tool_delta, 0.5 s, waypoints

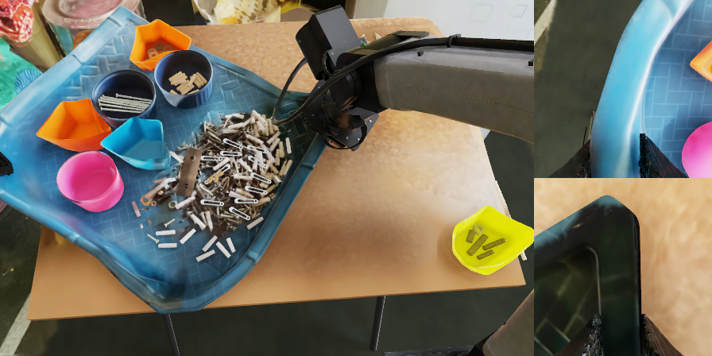R 125 532 344, 5 94 34, 84 15 -53, 25. L -354 478 229, 5 96 26, 92 -15 37, 25. Camera 553, 3 91 42, 100 -4 0

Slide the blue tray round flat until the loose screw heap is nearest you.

R424585458479479542475 L583564505485509550475
